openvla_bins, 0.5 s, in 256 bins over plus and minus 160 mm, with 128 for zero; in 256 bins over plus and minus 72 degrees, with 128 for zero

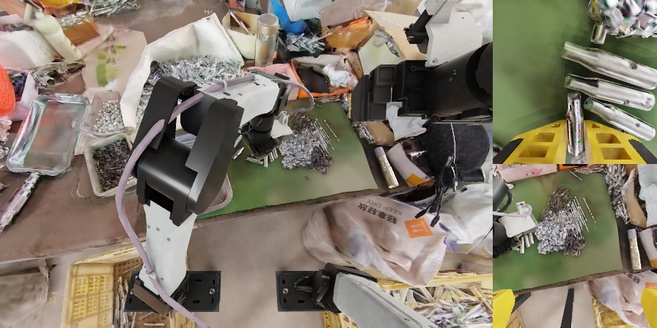R 227 -87 315, 2 -5 100, 100 1 -2, 94. L 32 -36 615, -3 45 89, 50 78 -38, 11. Camera 550, 0 -44 -90

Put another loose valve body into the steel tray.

128 128 128 128 128 128 255 127 116 106 128 127 126 21
